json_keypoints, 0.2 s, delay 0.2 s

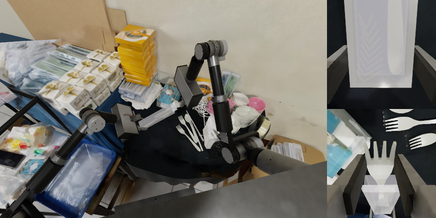R 562 -196 146, 11 9 -99, -98 -13 -12, 22. L 545 -6 42, 18 -62 -76, -98 -14 -11, 47. Base. Head -12 57. Camera 146 -19 723, 56 -13 -82, -21 -98 0
{"right": {"points": [548.9, -206.4, 265.1, 583.0, -193.1, 148.9, 541.4, -198.7, 143.7]}, "left": {"points": [523.4, 68.5, 134.2, 512.2, -10.5, 38.6, 577.7, -0.9, 46.3]}, "base": [0.0, 0.0, 0.000], "head": [-0.211, 0.994]}

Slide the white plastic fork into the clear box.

{"right": {"points": [545.8, -194.4, 259.6, 587.0, -179.6, 144.3, 530.8, -186.8, 137.4]}, "left": {"points": [524.0, 70.9, 135.5, 514.2, -8.0, 40.1, 577.0, 1.2, 47.4]}, "head": [-0.210, 0.993]}
